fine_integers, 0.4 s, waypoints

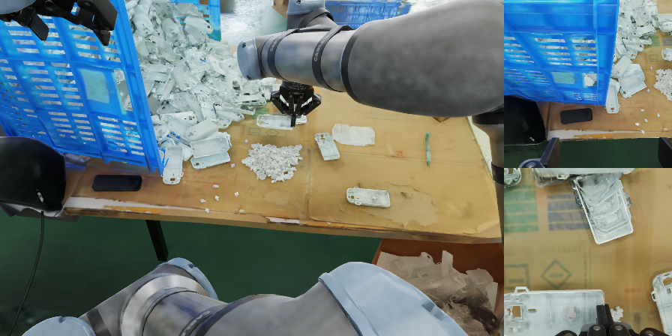R 686 -20 66, -1 0 -100, -1 -100 0, 2. L 371 308 441, 49 3 -87, 0 -100 -3, 88. Camera -119 2 714, 69 7 -72, 11 -99 1
68560,-2013,6622,-31398,212,89,184,37056,30761,44121,-30088,97,-7937,8759

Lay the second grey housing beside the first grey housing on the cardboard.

68041,-3648,7047,-31401,10,92,35,37057,30761,44123,-30088,96,-7937,8760
